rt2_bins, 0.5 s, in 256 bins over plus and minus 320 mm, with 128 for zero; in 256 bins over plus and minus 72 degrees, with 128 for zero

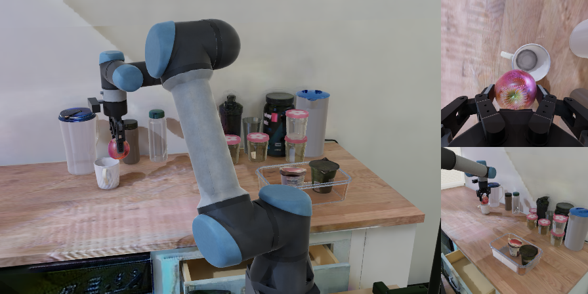R 610 361 153, 0 0 -100, 98 18 0, 65. Camera -929 338 710, 92 -19 -35, -20 -98 0

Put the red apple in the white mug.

0 137 141 134 128 128 153 181
